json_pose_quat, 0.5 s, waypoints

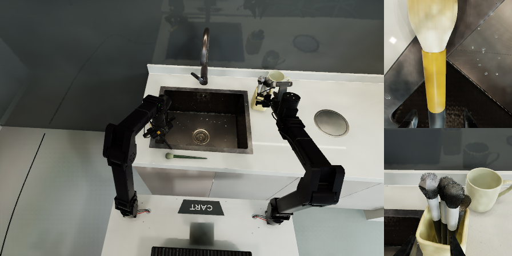R 483 -295 185, 94 4 -35, 4 -100 -1, 31. L 343 203 16, -3 1 -100, 65 -76 -3, 40. Camera -143 34 912, 51 2 -86, 4 -100 0
{"right": {"position": [0.483, -0.295, 0.185], "rotation": [0.015, -0.822, -0.014, -0.569], "gripper": 0.031}, "left": {"position": [0.343, 0.203, 0.016], "rotation": [0.011, -0.939, -0.344, 0.014], "gripper": 0.040}}

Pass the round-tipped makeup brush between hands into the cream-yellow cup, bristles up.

{"right": {"position": [0.451, -0.280, 0.210], "rotation": [0.014, -0.824, -0.019, -0.566], "gripper": 0.032}, "left": {"position": [0.344, 0.203, 0.013], "rotation": [0.010, -0.939, -0.344, 0.012], "gripper": 0.041}}
